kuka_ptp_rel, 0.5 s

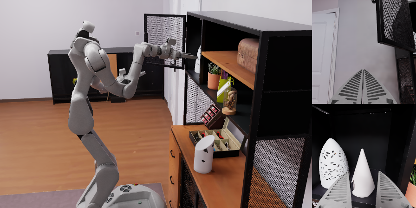R joints -45 18 -35 -122 19 -71 -50, 529 78 632, 98 10 -20, 10 -99 0, 79. L joints 79 25 -46 -45 -43 -37 -64, 304 674 382, 96 9 25, 9 -100 0, 0. Base. Camera -161 -1860 1039, 21 92 -34, 98 -22 0

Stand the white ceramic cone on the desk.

R: GRIP(78.9)
SET_base({forward 23.8, left 3.4, turn_left 0.18})
